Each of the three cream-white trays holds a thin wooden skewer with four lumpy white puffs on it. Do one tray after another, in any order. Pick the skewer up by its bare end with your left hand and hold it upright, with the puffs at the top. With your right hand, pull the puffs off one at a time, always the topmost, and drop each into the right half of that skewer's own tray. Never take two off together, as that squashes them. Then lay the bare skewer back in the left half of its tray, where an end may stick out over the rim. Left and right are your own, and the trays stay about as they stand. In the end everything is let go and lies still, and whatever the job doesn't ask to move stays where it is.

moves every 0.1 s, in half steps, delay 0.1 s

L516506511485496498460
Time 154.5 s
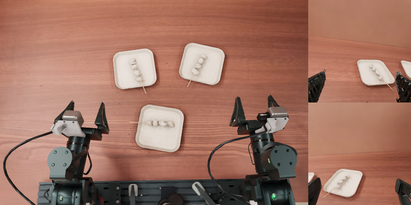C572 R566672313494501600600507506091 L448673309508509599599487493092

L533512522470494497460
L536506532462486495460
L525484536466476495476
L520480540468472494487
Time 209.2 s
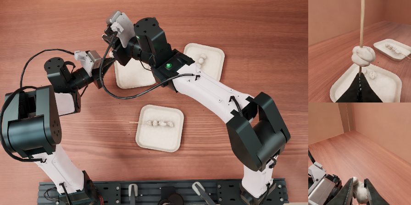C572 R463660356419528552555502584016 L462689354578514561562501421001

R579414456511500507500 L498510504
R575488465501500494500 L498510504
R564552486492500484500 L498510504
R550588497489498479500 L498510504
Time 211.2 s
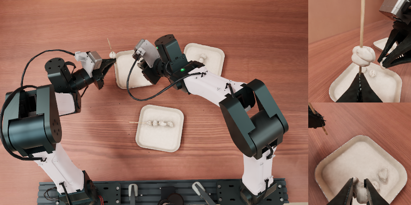C572 R486708355437566541555501584016 L462690354577515562562500422001

R526560508500498493500
R522538505501498497522
R523530500500498496522
R523520495498498497511
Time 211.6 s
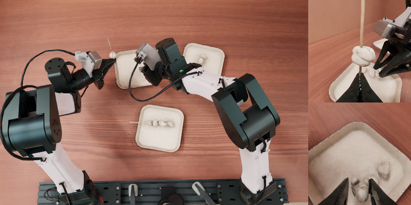C572 R487713356438567541554500584032 L462690354577515562562500422001

R523518495
R523518495
R522518494
R508490486506498510507
R492464476515498524507
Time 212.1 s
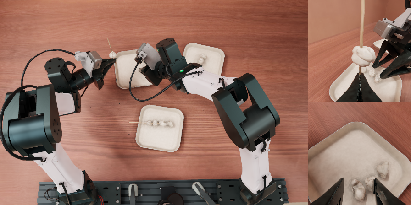C572 R487713357437566542554498584039 L462690354577515562562500422001

R484442463517498532500
R475418456518498536500
R463398455521496541500
R462398453519494542500
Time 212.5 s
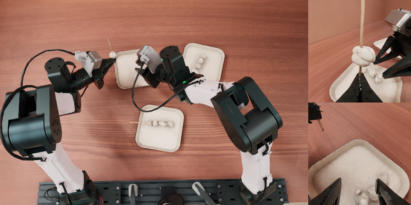C572 R483706356428548551556495583043 L462690354577515562562500422001

R462414458514496538500
R459422464512496535500
R460440478508496524500
R467460492502498515500
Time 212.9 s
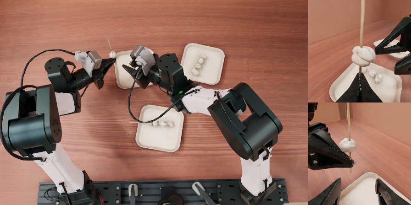C572 R474692352419524554555497584043 L462690354577515562562500422001

R475472506501500509500
R476474515503502508500
R476488515
R478496514
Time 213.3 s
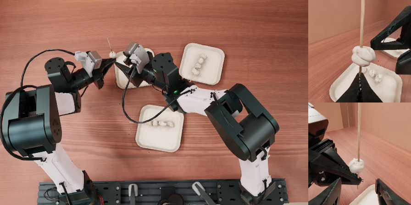C572 R469687352418519554554498584043 L462690354577515562562500422001

R480496513
R484496512
R485496509
R485496509500500500495
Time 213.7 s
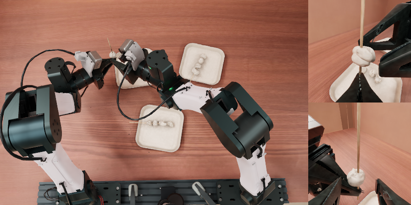C572 R466687355418519554555499584043 L462690354577515562562500422001

R484498508500500500495
R485496509
R490498506
R495500503
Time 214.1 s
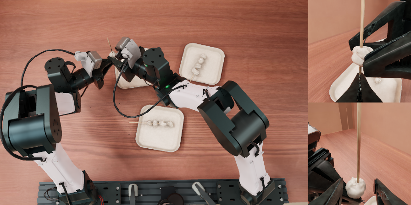C572 R463686356418518554555499584039 L462690354577515562562500422001

hold
hold
hold
hold
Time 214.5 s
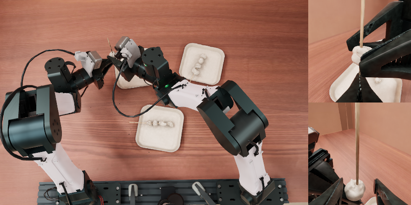C572 R463687356418519554555499583039 L462690354577515562562500422001

hold
R499500498499498498495
R499500498499498498495
R500498500500500500495
R500494500501500502495
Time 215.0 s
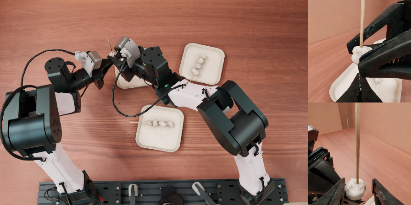C572 R463687356418520554555499583034 L462690354577515562562500422001

R499494498501498502495
R500496500501498502495
R499496498503498501495
R500496500503500501495
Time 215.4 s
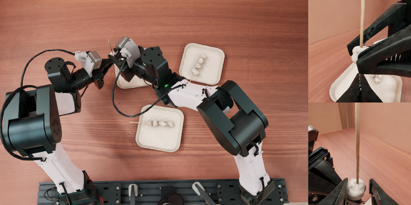C572 R463687356418520554555499583027 L462690354577515562562500422001

R500496500503500501495
R500494500501500502495
R503494501503500501495
R504496502503500501495
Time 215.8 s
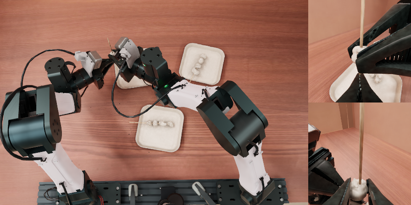C572 R463687356418520554555499584020 L462690354577515562562500422001

R504496502503500501495
R504496502501500502495
R503496501501500502495
R503496501501500502509
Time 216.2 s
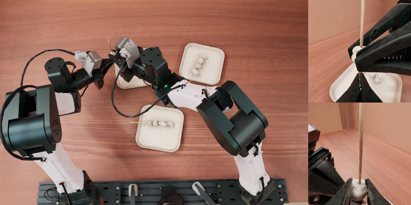C572 R463687356418520554555499584018 L462690354577515562562500422001

R503466501
R504434502
R504432500
R504398500509500506500
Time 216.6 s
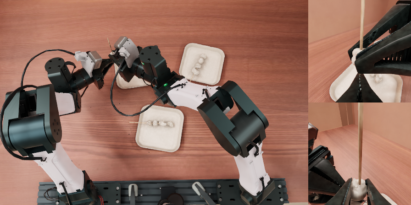C572 R463688356419524553555500584018 L462691355577515562562500422001

R506370501510500508500
R504372502514500510500
R504350502518500515500
R503334501518498515500
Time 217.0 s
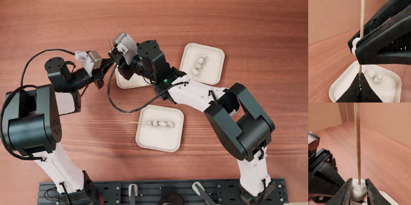C572 R463684356420530552555502583018 L462690354578514561561500421001

R504344502519498516500
R502352503524498520500 L499504498
R504368502523500519500 L499504498
R506348501520500518500 L501504497
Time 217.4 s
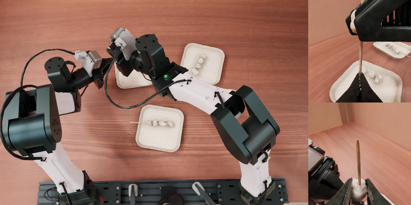C572 R463679356420531552555502583018 L462690355578514561562501421001

R504356500519500516500 L501504497
R506336499520498518500 L500504496
R506348499520498518500 L500504496
R506358499523498519500 L500504496
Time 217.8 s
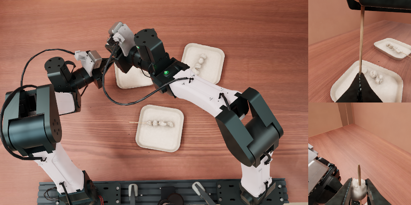C572 R463674356421532552555502583018 L462690355577514562562501422001

R508354497523498519500 L501502494
R508350497520498518500 L501502494
R512348493519498516500 L503502493
R515350491520498518500 L503502493
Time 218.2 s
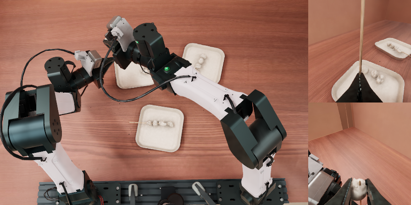C572 R463668357421531552556502583018 L462690355577515562563501422001

R529356482520498518500 L503502493
R541360475520498518500 L503502493
R560382463517498513500 L501502494
R574436457508498502500 L501502494
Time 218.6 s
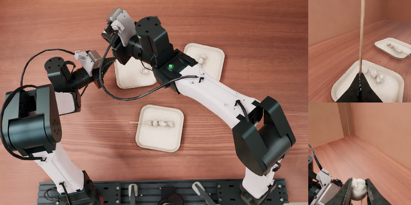C572 R465650354419522554555500583018 L462690355577515562563501422001

R572516465496498490500 L501502494
R565564479492498484500 L503502493
R552582489491498482500 L503502493
R544580492493498481500 L502500496
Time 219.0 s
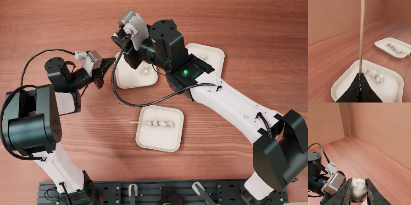C572 R472655350420528553555501583018 L462690355577515562563501422001

R541572494494498483500
R540578496493496481500
R538590497492496479500
R538598500490496480500
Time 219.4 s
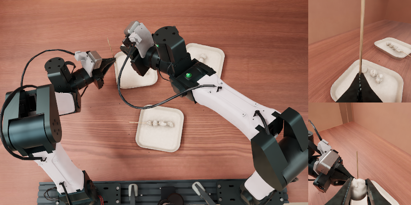C572 R476665349423537552556500583018 L462690355577515562563501422001

R537610499488496477500
R538614497488498477500
R538608497488498477500 L504504491486494504500
R538606497488498477500 L508508486473488510500
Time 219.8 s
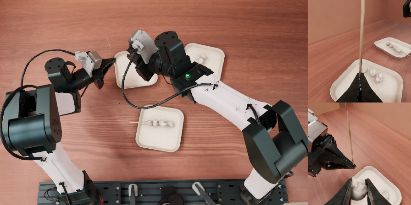C572 R480681349427549548555500584018 L462692354577518561563495422001

R541606498489498479500 L509498488472482520500
R544608499489498479500 L509488495481480526500
R546608498488498477500 L503494498480478529500
R544606499488498477500 L501502497476476526500
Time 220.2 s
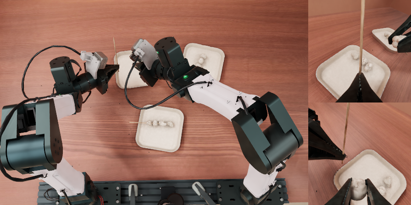C572 R483694349431557545554500584018 L465694350571536560568482429001

R543602497489498479500 L497502499475476527500
R541598498490500480500 L498496504475476527500
R537588496493500485500 L497488511476476526500
R536578497496500490500 L496482517478474525500
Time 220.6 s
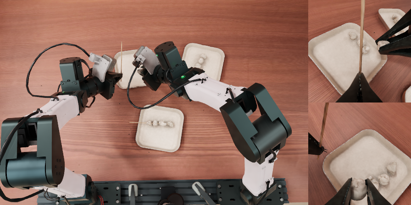C572 R486709350437566540554500584018 L468699345559561553578476442001

R533554496499500494520 L495482515475472525500
R531536493497500495519 L497484514474472523500
R538496486498500497510 L496482517478474521500
R548464479 L495480519483476518500
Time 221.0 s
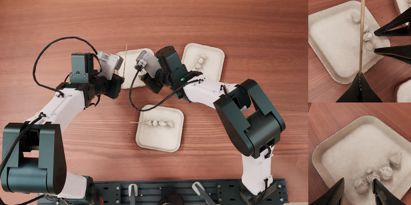C572 R488714349438568540554500584037 L469701342545578543586475456001

R556440477 L495482519486478516499
R553404486511498507507 L498486515483478515500
R552396489515496512507 L500492512481480514500
R553412484510496513500 L501496513481480514500
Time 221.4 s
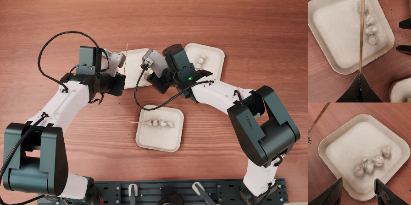C572 R495703347439567542556499583043 L469700341535587535591477467001

R557422481512494516500 L501502513481480514500
R558422483513494520500 L502502511479480515500
R556424484514494522500 L502502511481480514500
R554418485516494523500 L503502512481480514500
